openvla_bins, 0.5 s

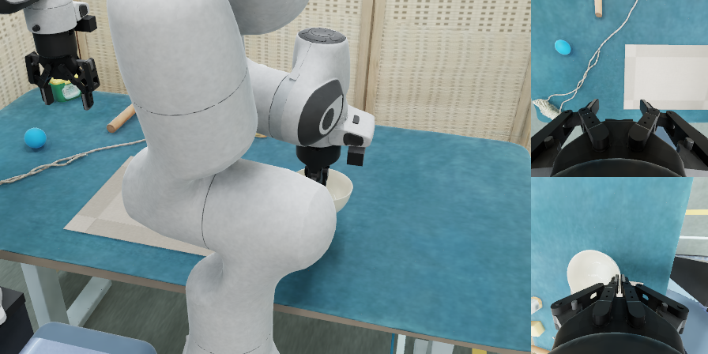R 92 42 1066, 3 75 66, -23 65 -72, 5. L -395 -149 1184, 0 84 55, 96 14 -23, 80. Camera 739, 0 -84 -54

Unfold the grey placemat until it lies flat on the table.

78 118 147 127 128 128 0 128 128 128 128 128 128 241
